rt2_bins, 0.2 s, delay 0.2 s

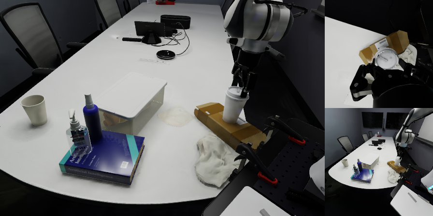R 386 -190 188, -1 8 -100, -77 64 5, 87. Camera 79 543 610, 57 -59 -57, -70 -72 5

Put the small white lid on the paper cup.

0 129 128 162 128 129 128 0
